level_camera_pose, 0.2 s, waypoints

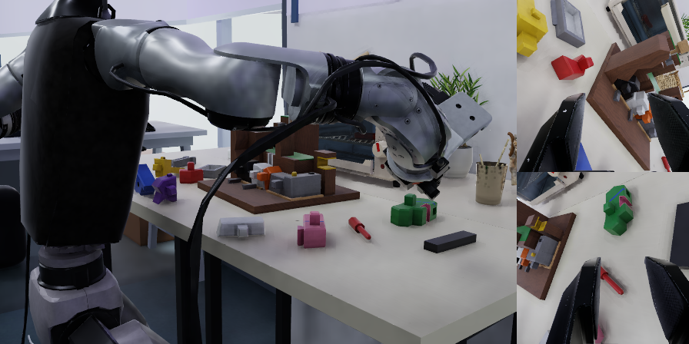R 200 129 660, 28 41 87, 62 62 -49, 32. L -228 133 1061, 85 29 45, 46 -82 -34, 46. Camera 236, 0 19 98, 100 0 0
R550532415528541587562562451032 L443533515585529545546418466046

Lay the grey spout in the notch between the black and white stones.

R550532415528541587562562451033 L437536517573542554564429471046
